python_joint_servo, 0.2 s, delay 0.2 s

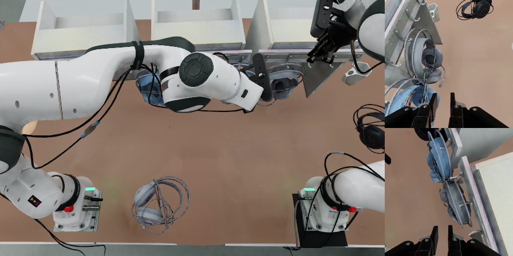R joints 13 -37 8 -128 9 101 -54, 359 -342 468, 13 14 -98, 95 -29 9, 18. L joints -37 12 -34 -106 21 151 0, 274 -172 384, 26 -54 -80, -96 -16 -21, 23. Camera -92 16 1048, 36 1 -93, 0 -100 -1
right.servo_j([0.234, -0.641, 0.136, -2.232, 0.165, 1.762, -0.936])
right.gripper.move(0.018)
left.servo_j([-0.652, 0.201, -0.595, -1.849, 0.369, 2.642, 0.004])
left.gripper.move(0.023)

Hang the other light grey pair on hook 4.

right.servo_j([0.241, -0.619, 0.122, -2.214, 0.205, 1.751, -0.953])
left.servo_j([-0.608, -0.020, -0.670, -2.103, 0.070, 2.380, 0.587])
